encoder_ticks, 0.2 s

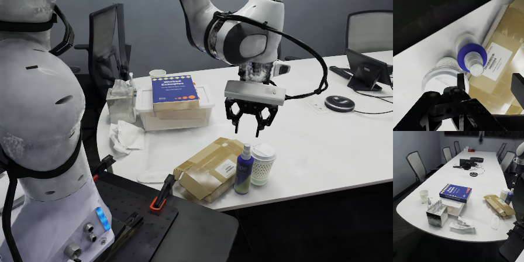R joints -25 12 -7 -140 3 152 -41, 408 -253 235, -3 1 -100, -10 99 2, 55. Camera -231 -366 674, 76 32 -57, 39 -92 0
1761,2182,1973,451,2078,3776,1583,55

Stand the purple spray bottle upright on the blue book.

1760,2172,1971,439,2078,3798,1585,56
